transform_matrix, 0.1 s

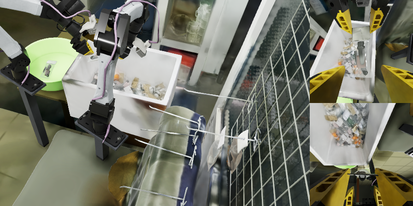R 297 -89 475, -18 28 -94, -89 -45 4, 54. L 241 16 487, 31 -65 -69, -89 -45 3, 77. Camera -490 -666 1300, 59 28 -76, 54 -83 12
right matrix: 0.410 -0.894 -0.180 0.297 -0.850 -0.446 0.279 -0.089 -0.330 0.038 -0.943 0.475; gripper: 0.054
left matrix: 0.331 -0.892 0.309 0.241 -0.611 -0.452 -0.650 0.016 0.720 0.027 -0.694 0.487; gripper: 0.077

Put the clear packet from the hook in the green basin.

right matrix: 0.417 -0.894 -0.163 0.294 -0.845 -0.447 0.294 -0.088 -0.336 0.016 -0.942 0.487; gripper: 0.049
left matrix: 0.315 -0.892 0.323 0.241 -0.604 -0.452 -0.657 0.014 0.732 0.012 -0.681 0.495; gripper: 0.078
